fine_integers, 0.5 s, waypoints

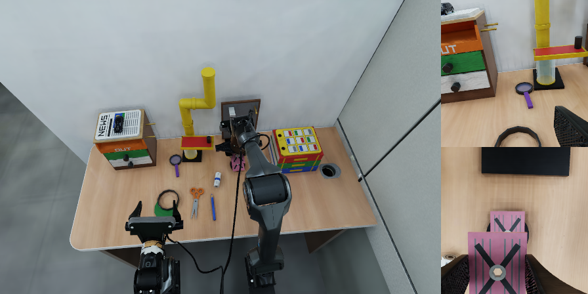R 385 -116 109, 19 1 -98, 5 -100 0, 47. L 181 159 160, 97 3 -24, -1 -99 -12, 99. Camera -118 -34 916, 55 -2 -83, -7 -100 -2
38472,-11596,10911,-31249,-756,-2949,4720,18059,15947,16039,-24012,1237,-18705,9940

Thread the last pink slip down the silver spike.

39996,-11959,10574,-31351,-653,-2676,4167,18060,15941,16054,-24011,1234,-18714,9940
